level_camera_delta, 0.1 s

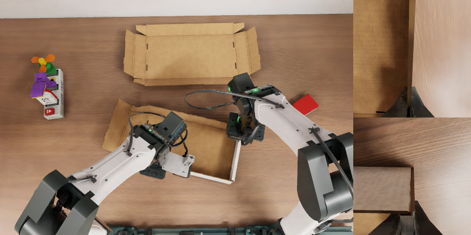R 181 847 251, -1 100 -8, 97 -1 -24, 9. L -66 847 170, -1 100 0, -24 0 -97, 3. Camera 886, -1 94 35, 100 1 0

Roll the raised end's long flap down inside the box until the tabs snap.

R502500495499499497491 L498507498499497501497
